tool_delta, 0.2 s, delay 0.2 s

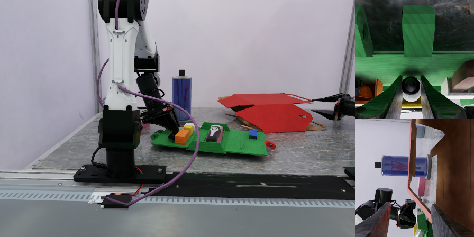R 525 219 995, -70 0 72, 0 100 1, 36. L -7 263 819, 35 93 -10, 26 0 96, 14. Camera 300, 0 26 96, 100 0 0

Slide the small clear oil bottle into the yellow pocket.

R500500500500500500499 L492499501498500500486
